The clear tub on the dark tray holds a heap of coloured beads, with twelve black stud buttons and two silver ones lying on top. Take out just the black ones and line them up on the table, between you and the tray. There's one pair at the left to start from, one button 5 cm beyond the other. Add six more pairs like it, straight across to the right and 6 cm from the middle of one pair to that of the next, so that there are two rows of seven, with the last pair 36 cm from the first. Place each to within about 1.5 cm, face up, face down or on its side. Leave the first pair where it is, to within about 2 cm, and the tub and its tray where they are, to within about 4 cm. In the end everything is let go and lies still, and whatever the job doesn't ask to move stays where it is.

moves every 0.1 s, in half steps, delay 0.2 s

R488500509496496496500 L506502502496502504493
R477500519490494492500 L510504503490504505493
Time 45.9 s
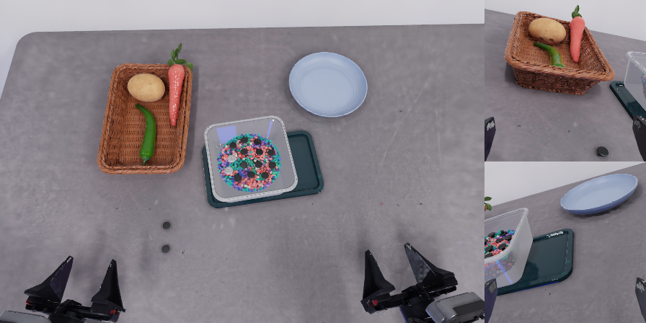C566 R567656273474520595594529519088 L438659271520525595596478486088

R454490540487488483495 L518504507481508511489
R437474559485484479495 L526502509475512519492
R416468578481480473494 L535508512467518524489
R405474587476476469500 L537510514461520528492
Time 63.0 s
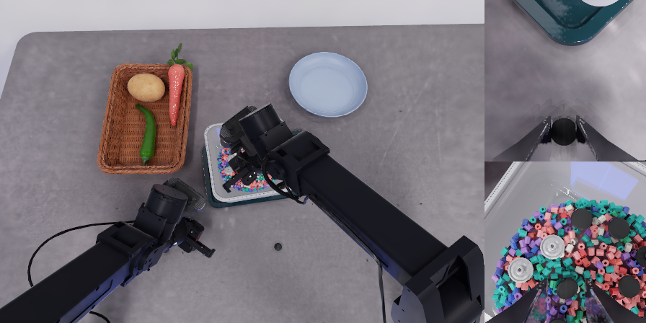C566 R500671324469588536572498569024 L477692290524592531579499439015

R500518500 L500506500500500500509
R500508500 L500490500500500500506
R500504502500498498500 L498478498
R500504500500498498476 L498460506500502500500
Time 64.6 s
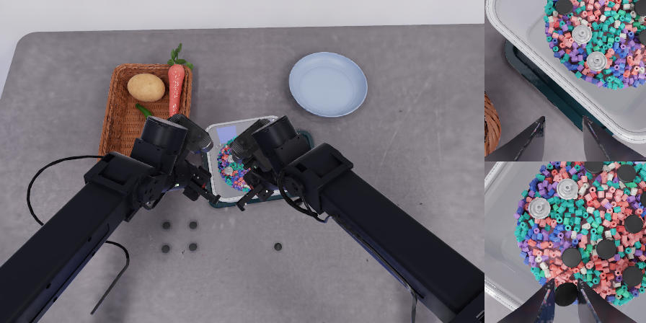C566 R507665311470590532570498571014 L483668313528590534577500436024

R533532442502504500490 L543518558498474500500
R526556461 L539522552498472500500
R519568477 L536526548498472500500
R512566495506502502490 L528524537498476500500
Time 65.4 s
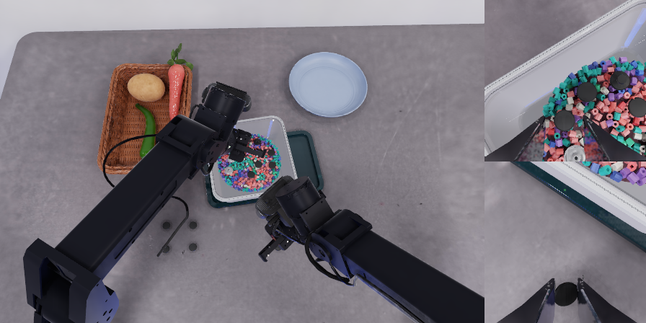C566 R517682294471590532571498571014 L498672332519589541591499459024

L496508500
L498508500
L498508500
L498506500
hold
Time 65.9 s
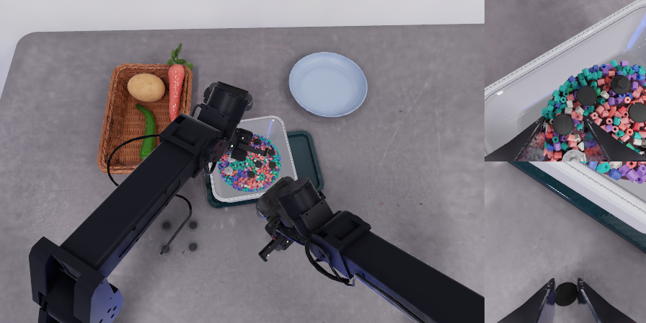C566 R517683295470590533571498570014 L498673333518590541592500460024

hold
hold
R500516502 L500512502498500500500
R500532504 L500524504496500502500
R500534502 L500532504494498502500
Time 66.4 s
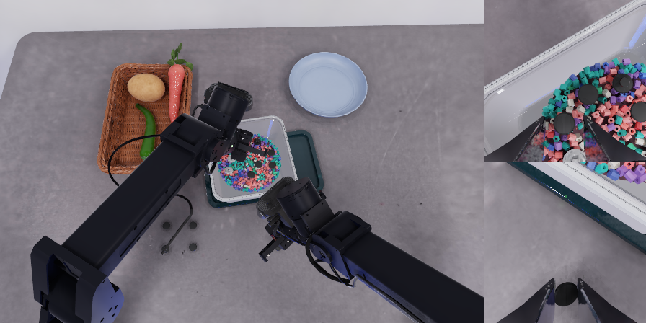C566 R517683295470589533571497570014 L498674333517590540592500460024

R500526500 L500534502492498502500
R498512502500500500514 L498524502
R500506502500500500510 L498518502
R500488500500500500507 L500508502498500500476
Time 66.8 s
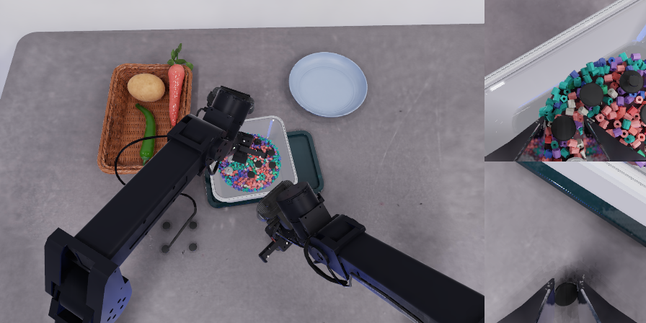C566 R517688295470589533571497570016 L498680333515592537592500461024

R500476500 L502506500498500500476
R506456502 L500502498498500500486
R510446504498496500500 L500498498498500500486
R516440505 L500484498498500500486
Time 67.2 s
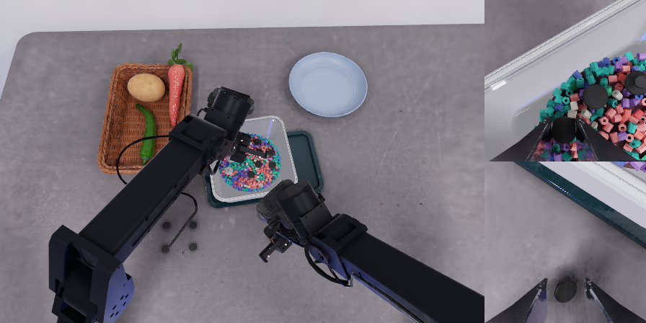C566 R517685295470589534571497570023 L498681334515592536592500461015

R518440505498494502500 L500472498
R515442511 L488460469500508498490
R511446517 L475456441500516500490
R503456524500502502500 L468452416500524498490
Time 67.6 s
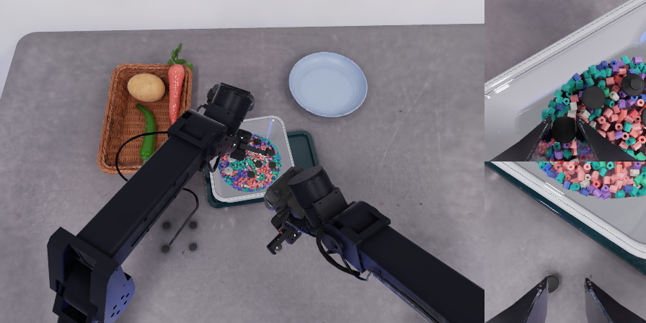C566 R520673297469589534570497571023 L498678332515592536592500461015

R498466530500506502500 L467456404502528496490
R486480539500514502500 L470478388502524496490
R478492543500520502500 L476492383502520496490
R466502544500532502500 L492518383502512498490
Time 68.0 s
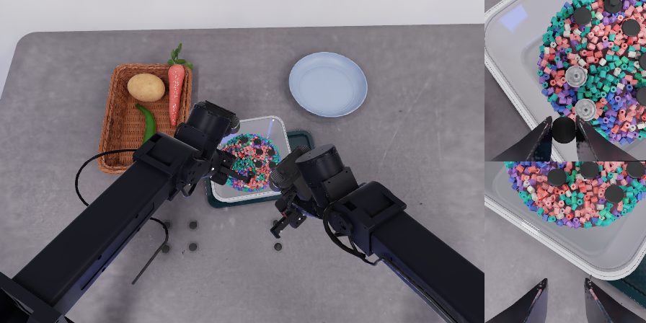C566 R521665304469588536571497570023 L490670315519593533587500451015

R456506544500540504500 L504536388502504496490
R448510541500548504500 L515558403502492496490
R446512541502552502500 L518568419504482496490
R452514532500548502500 L521566441506478496490
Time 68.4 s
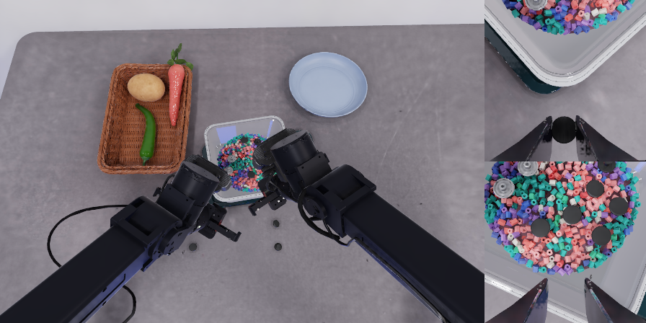C566 R514665312476587542584497555023 L488675291521593531583499445015

R463516522498544500500 L520558457504478496490
R483510511498528500500 L513528483504484496490
R500506504500514500500 L504508496504492496490
R504502502 L500496504504496498490
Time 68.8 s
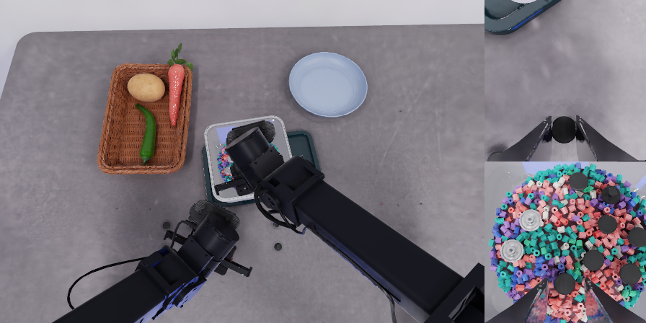C566 R505667318487587548595497531023 L491688279517593534589500454015

R502502502
hold
R502502502
hold
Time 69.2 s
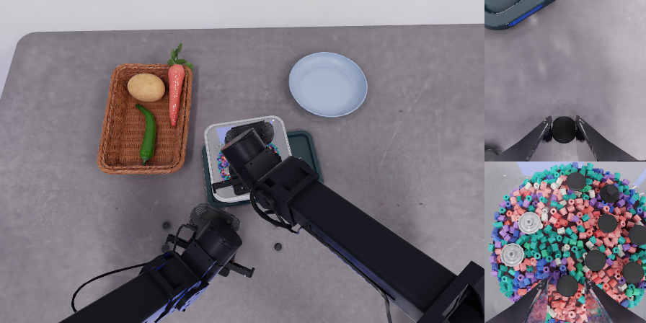C566 R505668318488587548596497528023 L492689279517592535590500456015

hold
hold
hold
hold
hold
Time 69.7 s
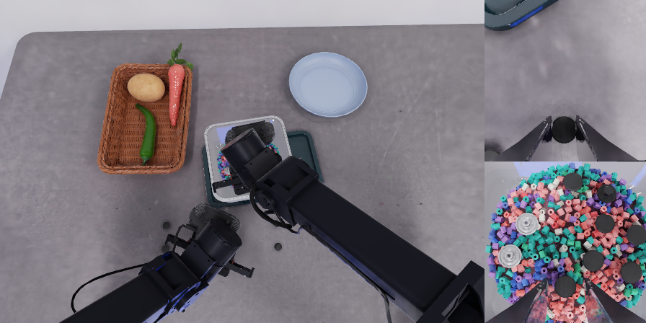C566 R506668318489587549596497527023 L492688279517592535590500456015

hold
R500512500496502498500 L500518500
R500524502494504498500 L500536498500498500490
R502534500492506498500 L502536498
R500534500492506498500 L502526502
R500524502494506500500 L504510504502500498514
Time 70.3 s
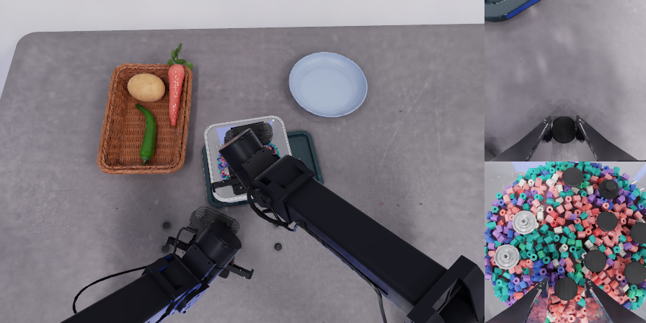C566 R505671319491588547597496526023 L491693279517592535590500457015

R500516500 L500506502500500500510
R500508500498502500476 L498494498498500500507
R500504500500502500476 L498478498
R500500500500500500486 L497458510500510500500
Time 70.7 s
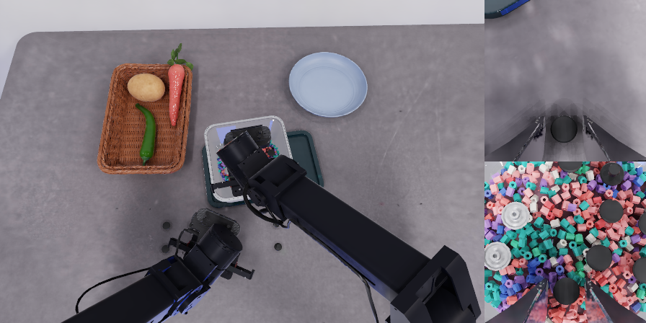C566 R505676319493589544597496523015 L492694279517592536590500457024

R502498500500500500486 L497446520500522500500
R502484500500500500486 L494438530500536498500
R500470500 L494436534500544498500
R521454485500492500490 L500438544502548498500
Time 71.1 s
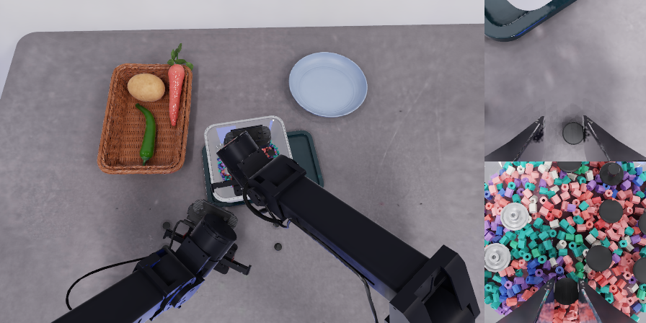C566 R506675319493589544597496523015 L491686282520591536587500451024

R542446470500486500490 L504440548504550498500
R560454453498480500490 L513450553502546496500
R567468441498476500490 L517458555502542496500
R570494429498474500490 L529472560502530494500
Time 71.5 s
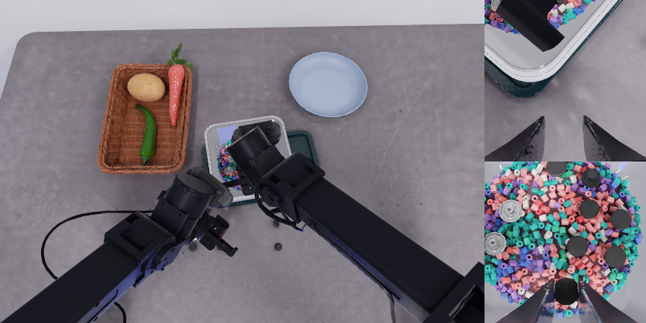C566 R511667316491589544596497526015 L490674292530590532572500430024

R566510427500476502490 L539482562502520494500
R556534425500484502490 L553498563500502494500
R548548424502490502490 L559506565500490494500
R536558430502498502490 L563514561500476494500
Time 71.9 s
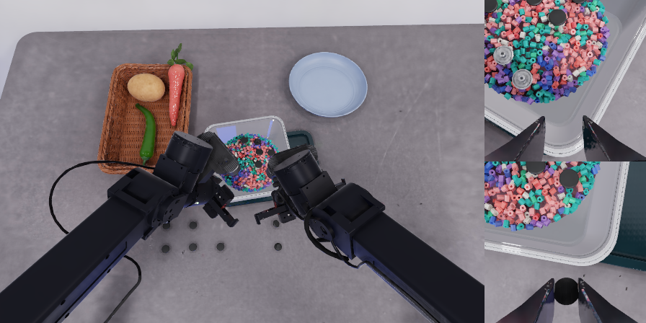C566 R525667302486590541592497538015 L495669305537588529561501421024

R525562437502502504490 L565518559502468494500
R517554451504506504490 L558516551502466494500
R512546461504508504490 L548516542502468496500
R503520482504506504490 L525508525500480496500
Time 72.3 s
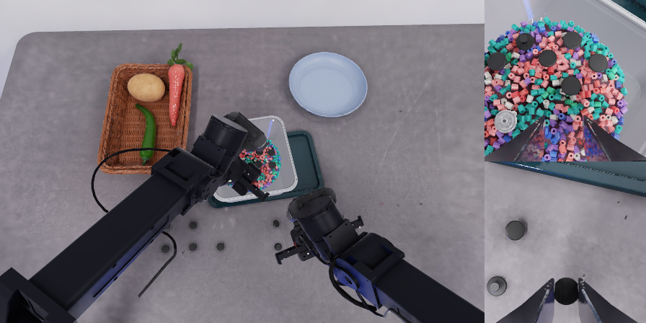C566 R533679287487591540592496539015 L507672316534587536572501430024

R498504496 L507504510500492498500
R498494504 L502502506
R500496500 L502500504
L502500504
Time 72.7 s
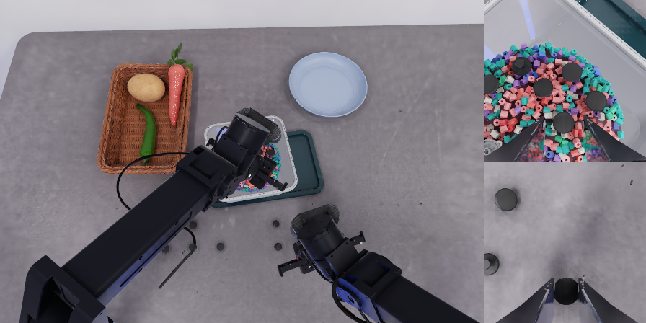C566 R534684284487590542593497536015 L512673320531586540579501438024

L502500504
L502502504
hold
hold
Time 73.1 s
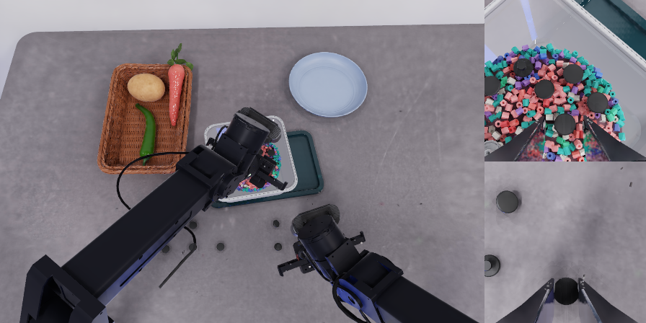C566 R534683284487590542593497536015 L512673320531586540579501438024

hold
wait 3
R498516498 L500512500496500502500
R500532496 L502524500494500504500
R500534498 L500536496492500504500
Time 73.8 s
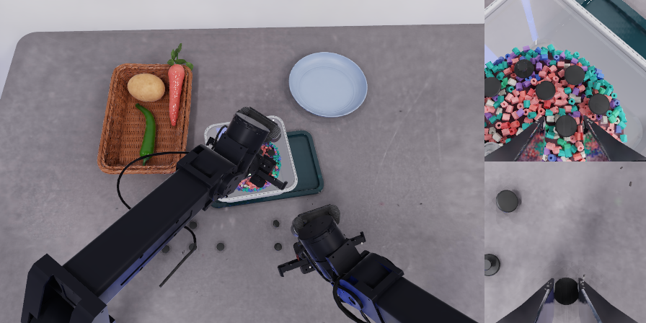C566 R534684284486589543593497536015 L512674321531586540579501439024

R498524502 L498538496492500504500
R496510504502502502514 L500528496494500504500
R498504500502500500509 L500520498
R500490498500500500506 L500510496498500502476
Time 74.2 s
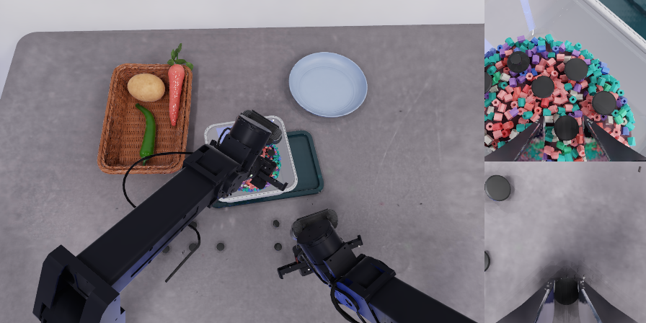C566 R534689283486589542593497536016 L512679321529588537579500439024

R502476500 L500506498498500500476
R501458512500492498500 L500500498498500500486
R503448524500484498500 L500498498498500500486
R502442540502474500500 L500484496498500500486
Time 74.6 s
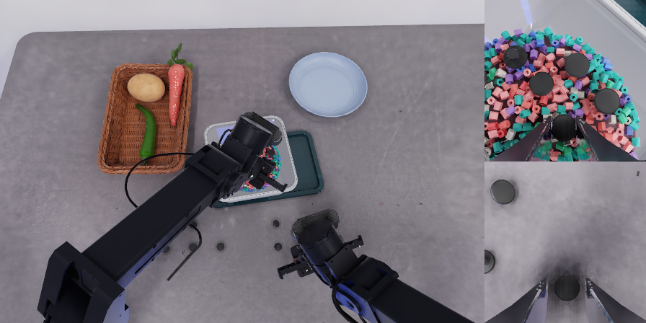C566 R534686284486589543593498536024 L512681321528589536579500439015

R502442548502466500500 L500472496
R495442558502464500500 L484460469498504502490
R489444566502462500500 L469454442498506502490
R478452573502468500500 L456456416500508500490
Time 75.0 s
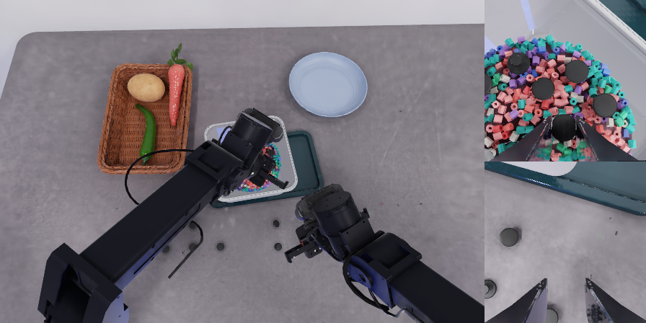C566 R534674293478588543587498549024 L512678321528589536579500439015

R470460579504472502500 L451464401500510500490
R458474584504482504500 L453482401500508500490
R452482588504492504500 L457492406
R441494589502502504500 L462520420500498500490
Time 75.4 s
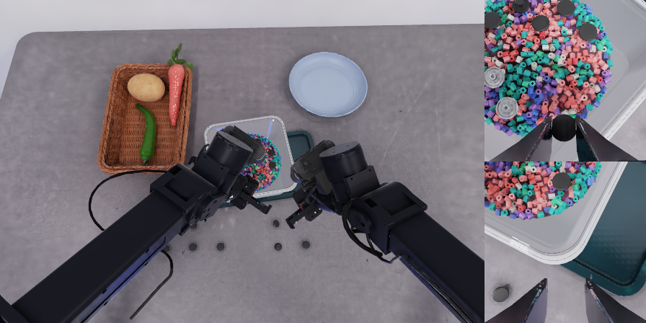C566 R528664311469586541577497564024 L501669303529589535577500436015

R438504587502510504500 L465538434500494498490
R438514579502518502500 L472560463500492498490
R442520575502522502500 L477568485502492500490
R451520564500520502500 L486568503504494500490
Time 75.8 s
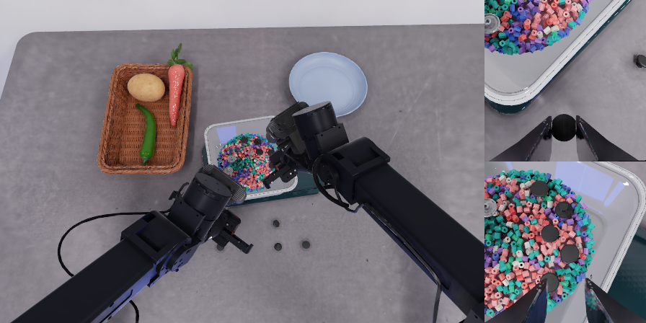C566 R516664328469584545580497561024 L494676289529590534578499437015

R461520550500518502500 L487564513
R481514527498512500500 L493536512
R494508510498506500500 L498510506
R500504502
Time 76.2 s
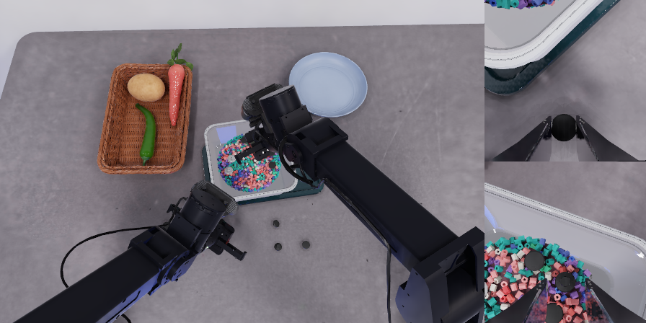C566 R509667338472583549585497553024 L492688290527589535580499440015

R500504502
R502504502 L498500496
R502504502 L498500496
R500504500
R500504500
hold
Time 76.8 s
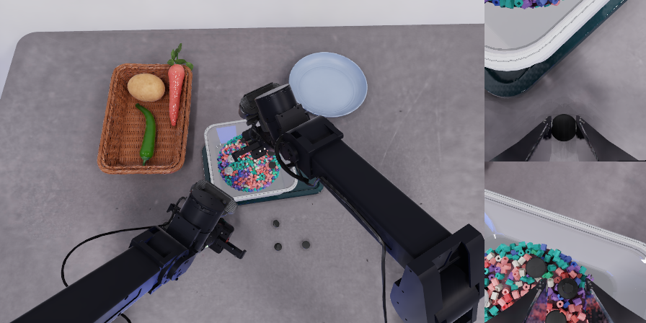C566 R508667338473583549586498552024 L492688291528589536580500440015

hold
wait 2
R500514502498500498500 L500516502
R500530502494500496500 L502532504
R500538502494500496500 L502534504
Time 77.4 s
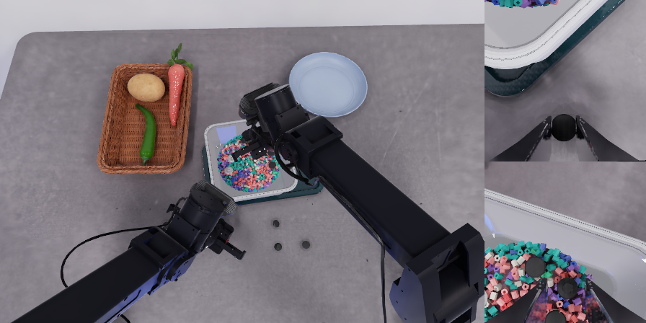C566 R508668338473583548586498551024 L492688291528589536580500439015

R502536502494500496500 L500524504
R500524502 L502510504500500498514
R500514502498500498500 L500504504500500498509
R500508502 L500488502500498498506
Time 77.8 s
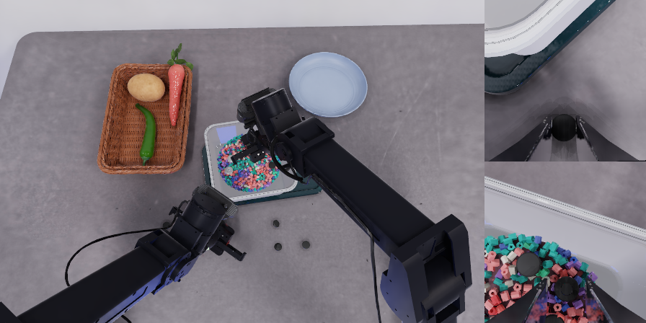C566 R508675339476586545586497551024 L492693291528589536579500439016

R500506502 L500476502
R500502500498500500476 L492452504
R500502500498500500476 L486436505
R500500498498500500486 L479426513500502500500
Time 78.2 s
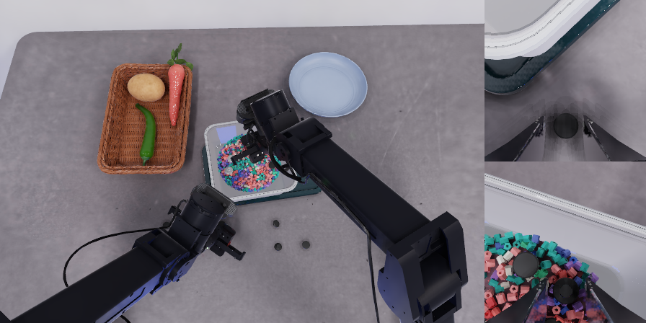C566 R508676339476586545586497551019 L492691291528589536580500440024

R500496498500500500486 L479426515
R500482500500500500486 L485430527498504500500
R500468500 L490436538498504498500
R515454477500496500490 L501450552500506498500
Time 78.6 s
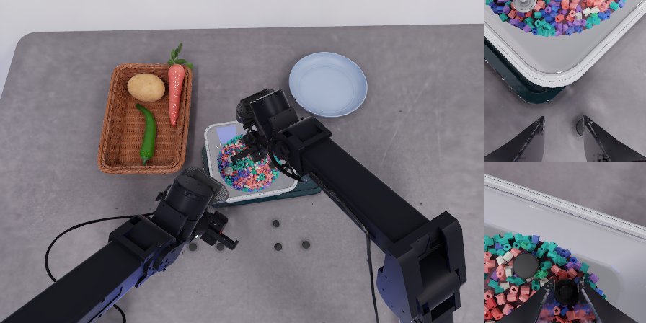C566 R508676339477587544586497551015 L488674295528588538580500439024

R531450449500494500490 L509464563
R548448426500490500490 L520478571
R552454413500488502490 L524486575500504498500
R557470403502490502490 L530500576500502498500
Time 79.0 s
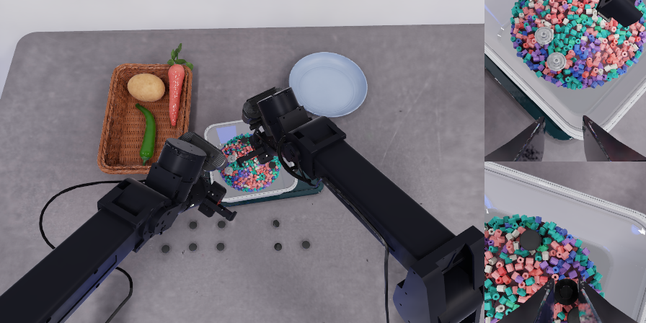C566 R514667331476587543585497553015 L490666308530588538578501438024

R555482401504490502490 L532508576500498498500
R551508404502494502490 L536516572498494498500
R547526410 L537522568498490498500
R536554424502500502490 L535528558500486498500
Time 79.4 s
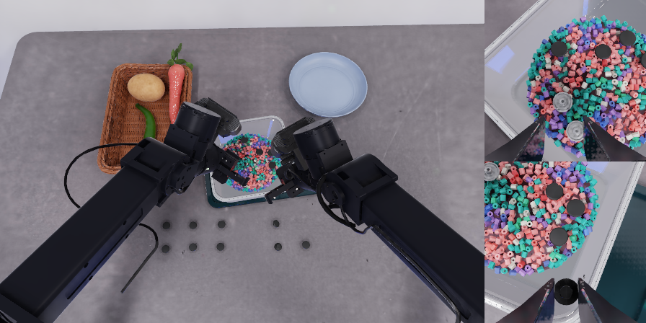C566 R524664313474587542583497556015 L496666322530587539578501438024

R527570437504502502490 L533530552500484498500
R518574459506504502490 L528526541500486498500
R509566474506504502490 L520522533498486500500
R500532494506504504490 L511514517498492500500
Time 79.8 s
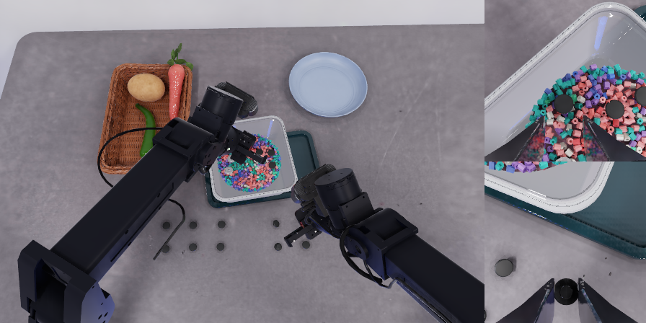C566 R533679296475588541583498556015 L503672334529586542583500444024

R498506502506502504490 L502508504
R498494506 L498504502
R498496502 L498504502
R498496500 L498504504
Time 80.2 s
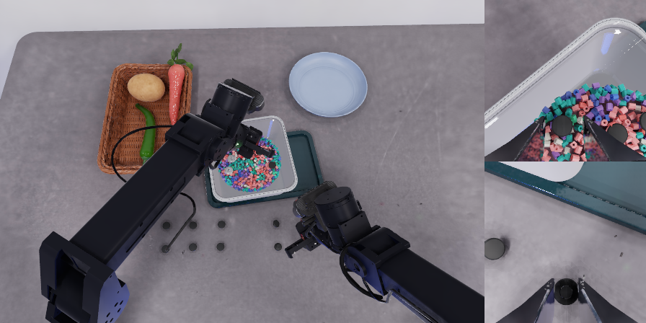C566 R533683295475587543584498554015 L505673336527586542584500446024

R500496500 L498504502
L498504502
L500504502
hold
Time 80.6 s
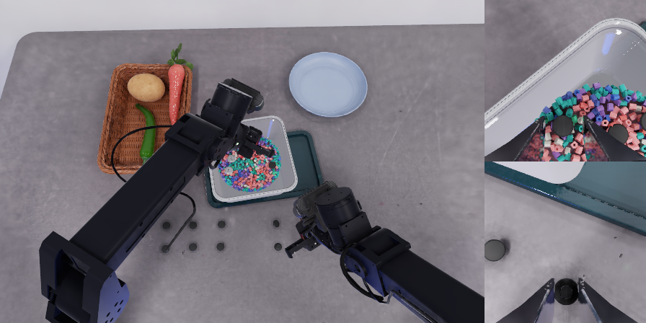C566 R533683296474586544584498554015 L505673336527586542584500446024

hold
hold
hold
hold
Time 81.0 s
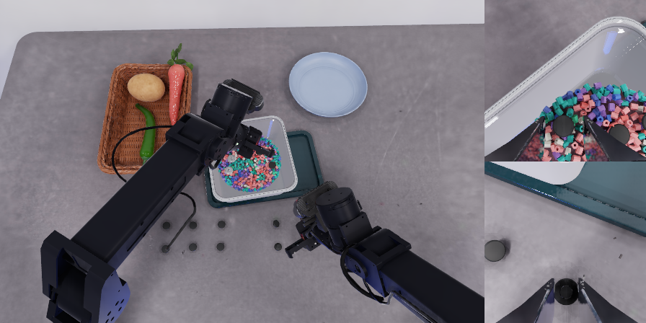C566 R533683296474586544584498554015 L505673336527587542584500446024

hold
R500520498 L500514502498500502500
R500540498 L500528502496498504500
R500540498 L498536502494498504500
R498524502 L498536502494500504500
R498508504502500500514 L500524502
R500504502500500500509 L502516500496500502500
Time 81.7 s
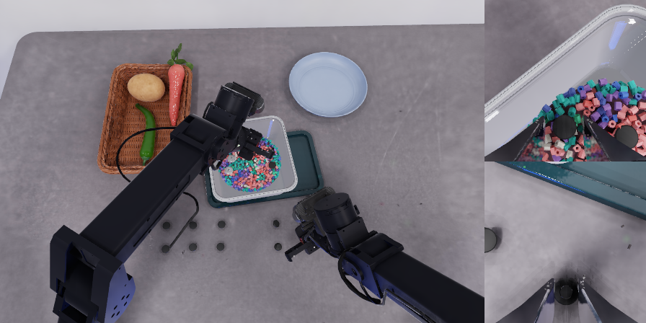C566 R533689295474586544584498554015 L505679336525588540585500447024

R500490500498500500506 L502508500498500502476
R500476500 L502506498498502500476
R500460506500498500500 L502500498500502500486
R501454512500496500500 L502496498500500500486
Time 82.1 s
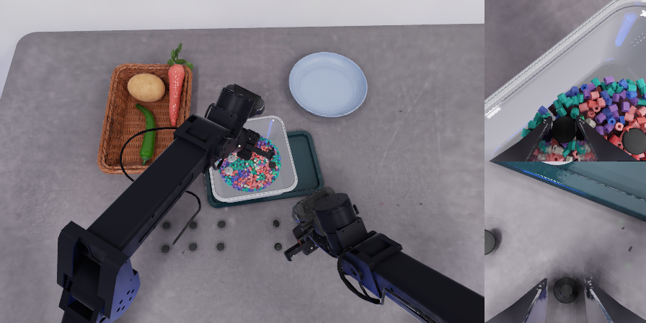C566 R533688295474586544584497554024 L505681337524589538585500447015

R503452518498494500500 L500482500500500500486
R505450520498492500500 L500468498
R501450524500492500500 L497460474500508500490
R499450528500492500500 L491458449498514502490
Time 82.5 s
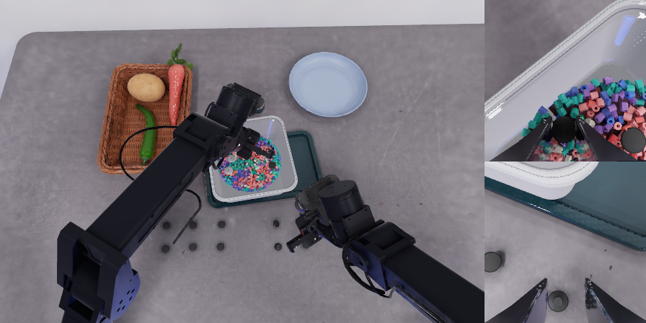C566 R534677299473586544583497556024 L505678337524589539585500447015

R492454532498496500500 L490454423500522500490
R490460534498502500500 L493458406500526498490
R484468535498508500500 L499468392502526498490
R480472537500516500500 L504476386504524498490
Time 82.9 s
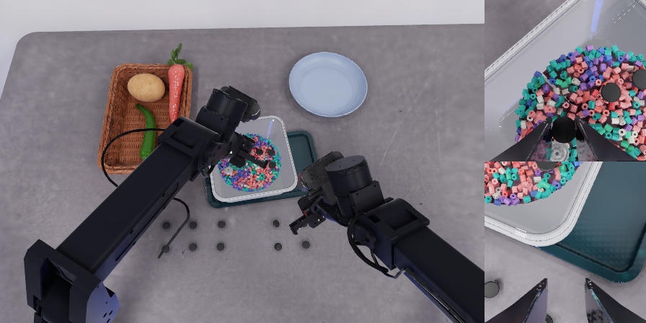C566 R533668305472585545582497557024 L501672326526590535581500441015

R472482539500526500500 L510492384502516498490
R464488540500534502500 L516506385502510496490
R460498538500542502500 L519530393502502498490
R462504538500546502500 L521544405502494498490
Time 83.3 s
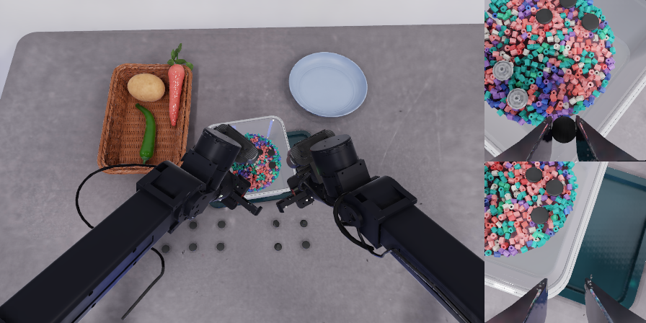C566 R527663314478584550589497545024 L502669300531590531572499431015

R464514534500548500500 L522558425504488498490
R470518533500548500500 L521564437504484496490
R481522525498542500500 L518558457504484496490
R489524519498536500500 L518552469504486496490
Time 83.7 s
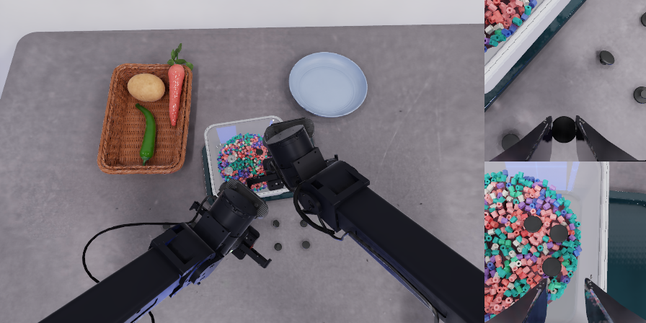C566 R520664321490583554597497523024 L505680284529590532574500433015

R497516510500522498500 L511528489504490496490
R504508504500510498500 L504508498502494498490
R504502502 L500494504
L500496502
